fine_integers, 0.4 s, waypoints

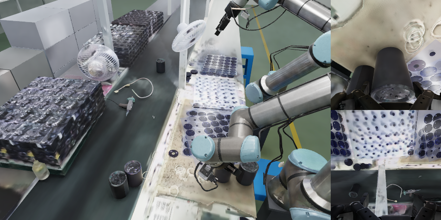R 378 -368 413, 48 1 -88, 1 100 1, 88. L 257 276 80, -35 -51 -79, 82 -57 0, 88. Camera 369 888 812, 19 -77 -61, -97 -24 0
37837,-36773,41260,167,26395,149,8759,25662,27588,8008,24061,12532,-8325,8760

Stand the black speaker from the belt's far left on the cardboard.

37837,-36774,41262,167,26395,148,8760,25774,27528,11622,24093,12499,-8278,8760
